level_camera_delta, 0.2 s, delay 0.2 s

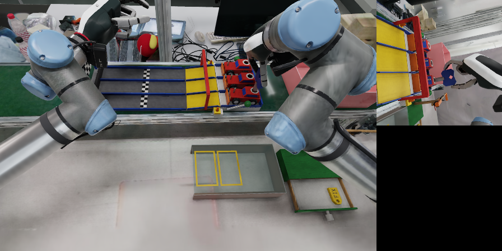R 267 476 493, 18 96 -22, 1 22 98, 66, tips -19 100 199, -15 179 200, -17 126 121, -38 126 106, -58 118 91. L -112 357 622, 98 -15 12, -12 0 99, 51, tips 6 103 197, 3 168 198, 8 123 121, 30 123 107, 51 116 93. Camera 823, 4 85 52, 100 -5 0

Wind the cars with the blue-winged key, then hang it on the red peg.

R497500498503574499453t500499500m500500500r500500500 L500500500500500500507i500499500r500500500
